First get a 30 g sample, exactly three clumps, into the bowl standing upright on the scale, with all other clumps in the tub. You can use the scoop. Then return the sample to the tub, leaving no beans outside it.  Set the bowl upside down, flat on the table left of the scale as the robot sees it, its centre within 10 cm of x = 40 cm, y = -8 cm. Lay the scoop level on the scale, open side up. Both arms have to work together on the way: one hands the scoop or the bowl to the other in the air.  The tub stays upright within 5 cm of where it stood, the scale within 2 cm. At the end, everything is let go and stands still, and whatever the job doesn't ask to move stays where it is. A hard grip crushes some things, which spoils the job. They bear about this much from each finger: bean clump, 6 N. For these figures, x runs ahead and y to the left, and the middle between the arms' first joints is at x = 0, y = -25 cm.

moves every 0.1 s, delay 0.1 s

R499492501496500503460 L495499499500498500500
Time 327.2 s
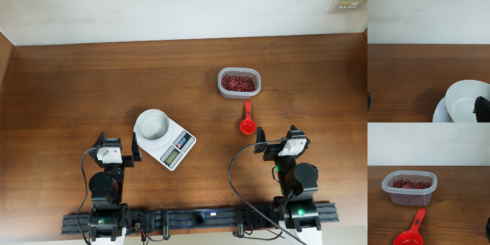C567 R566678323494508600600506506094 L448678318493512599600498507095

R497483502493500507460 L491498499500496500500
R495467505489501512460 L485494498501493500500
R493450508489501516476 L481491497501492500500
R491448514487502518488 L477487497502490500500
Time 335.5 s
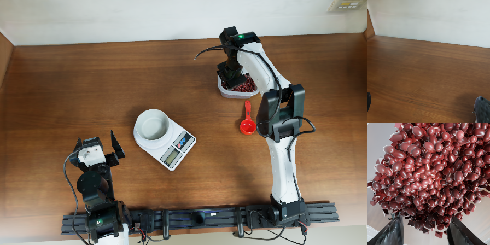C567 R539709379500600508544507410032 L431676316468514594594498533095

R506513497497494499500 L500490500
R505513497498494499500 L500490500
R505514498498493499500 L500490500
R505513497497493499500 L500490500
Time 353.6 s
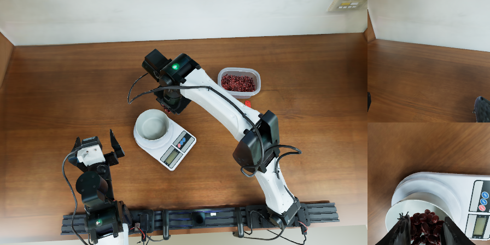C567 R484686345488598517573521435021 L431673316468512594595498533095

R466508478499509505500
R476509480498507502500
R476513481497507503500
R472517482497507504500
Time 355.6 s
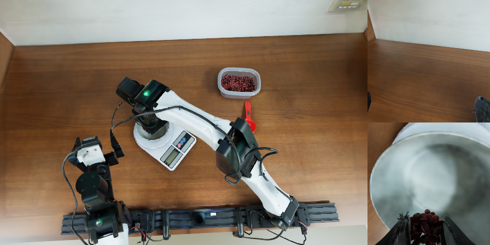C567 R465700334485598514564520426021 L431673316468512594595498533095

R500528494496500495509
R501528494496500495509
R501526494497500495505
R501525494497501495500
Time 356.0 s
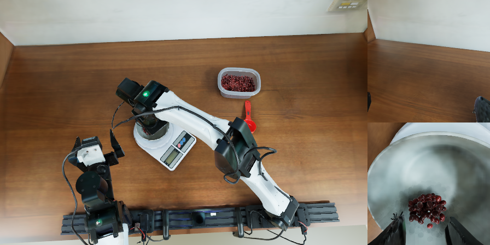C567 R465701334485598513564520425029 L431673316468512594595498533095

R501526494497501495500
R501525494497500495500
R501526494497500495500
R501526494497500495500
R501525494496500495500
R501526494497500495500
R500525494497501495500
R501525494497501495500
R501526494497500495500
R501525494497500495500
R501526494497500495500
R501525494497500495500
R501525494497501495500
R501526494497501495500
R501526494497500495500
R501526494497500495500
R501525494497500495500
R501526494496500495500
R501525494497501495500
R501525494497501495500
R501526494497500495500
R501526494497500495500
R501525494497500495500
R501526494496500495500
R501525494497501495500
R501525494497501495500
R501525494497501495500
R501525494497500495500
R501526494497500495500
R501523494497500496500
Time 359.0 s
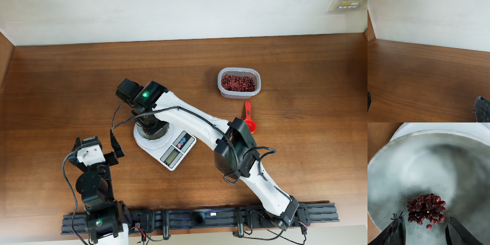C567 R465702334486598513564519425029 L431673316468512594595498533095

R502520496497501496500
R502520496497501496500
R502520496497501496500
R502519496497500496500
R502518496497500496500
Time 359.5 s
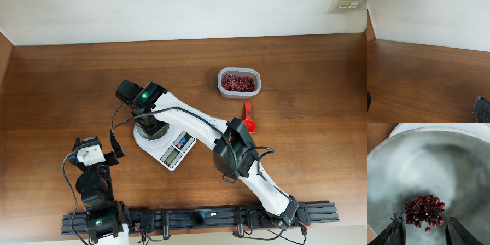C567 R465703334486598512564518425029 L431673316468512594595498533095

R501515496498500497500
R501510497
R501509497
R501509497
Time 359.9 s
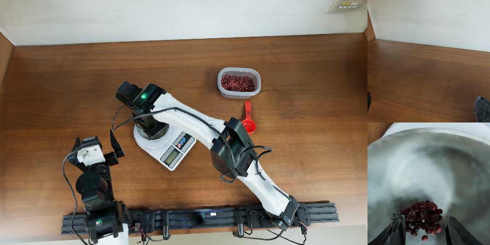C567 R465705334488599512564517425029 L431673316468512594595498533095

R501496497500500500500
R501483497502500502500
R504466499504498505500
R507449502506496507500
R518448510506490505500
R529456517506484502500
R523474517505486501500
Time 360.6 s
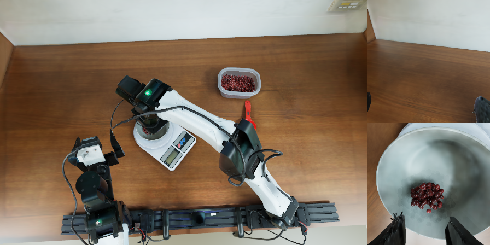C567 R466694333483598514567522429029 L431673316468512594595498533095

R529483522504483499500
R533486521503479497500
R528487516503482497500
R529486520504481498500
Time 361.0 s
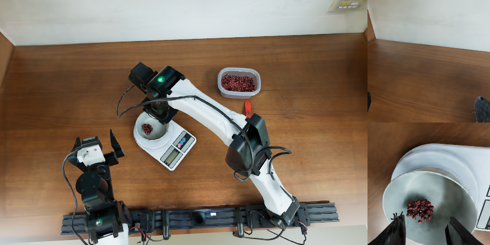C567 R475692339484598513578521441029 L431673316468512594595498533095

R531486521505478498500
R527485518504481499500
R532485521505480499500
R534485522505478499500
